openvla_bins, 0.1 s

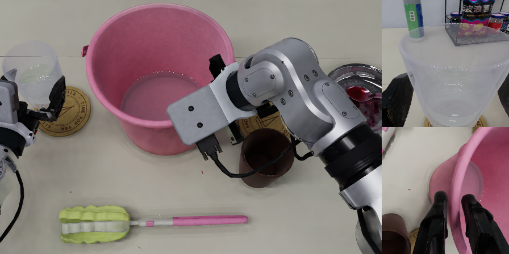R 5 -17 582, -52 24 82, -47 -88 -4, 13. L -238 -75 672, 19 -83 53, 98 16 -10, 75. Camera 693, 0 -42 -91

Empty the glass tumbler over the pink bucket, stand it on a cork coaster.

128 128 128 128 128 128 0 128 130 132 129 127 128 106
